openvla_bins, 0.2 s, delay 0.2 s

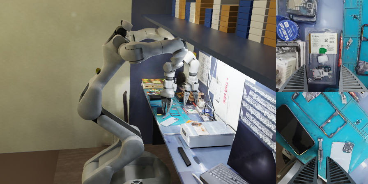R 208 143 1972, -7 97 24, 78 21 -59, 21. L 422 94 2128, -1 94 35, -99 5 -15, 84. Base. Camera 867, 0 -94 -34

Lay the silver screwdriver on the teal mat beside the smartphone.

128 127 128 128 128 128 47 128 128 128 128 128 128 179 128 128 128
